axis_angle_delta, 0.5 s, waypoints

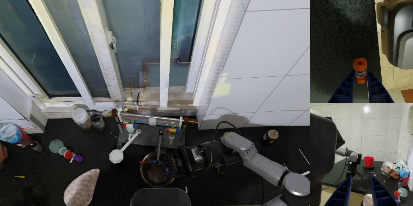R 242 -35 400, -30 94 15, 95 29 6, 30. L -28 498 34, -14 1 -99, -14 -99 1, 19. Camera 45 -24 1316, 45 1 -89, -1 -100 -2

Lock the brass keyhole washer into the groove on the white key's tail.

right position: 0.0 0.0 0.0; gripper: 3.0
left position: 0.0 0.2 2.7; rotation: 0.99 -0.15 -0.03 0.3; gripper: 0.0
